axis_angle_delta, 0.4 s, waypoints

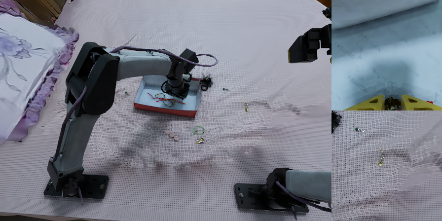R 275 -356 314, 50 -1 -86, 0 -100 1, 94. L 389 -27 34, 30 -14 -94, -39 -92 1, 13. Camera -69 -5 548, 59 6 -81, 6 -100 -3

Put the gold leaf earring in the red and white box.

right position: 0.0 0.0 0.0; gripper: 9.4
left position: 1.0 -0.2 -0.3; rotation: -0.13 -0.75 0.65 4.5; gripper: 0.0
